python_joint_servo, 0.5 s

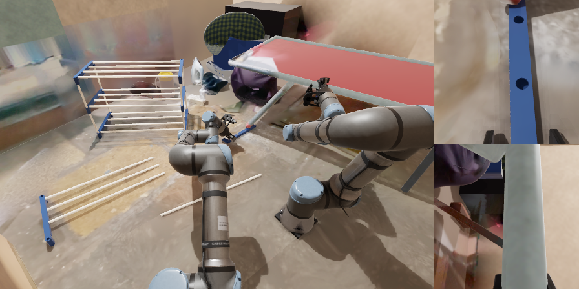R joints -121 -75 -142 35 77 -90, 303 -712 436, 72 -69 -3, 2 -2 100, 34. L joints -124 -155 -48 -40 62 43, 635 -434 17, 6 -61 -79, -99 -10 0, 48. Camera -271 322 926, 63 -45 -63, -58 -81 -1
right.servo_j([-2.113, -1.314, -2.474, 0.614, 1.347, -1.573])
right.gripper.move(0.034)
left.servo_j([-2.166, -2.712, -0.845, -0.696, 1.081, 0.753])
left.gripper.move(0.048)

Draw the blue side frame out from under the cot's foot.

right.servo_j([-2.165, -1.351, -2.443, 0.632, 1.410, -1.574])
right.gripper.move(0.000)
left.gripper.move(0.047)
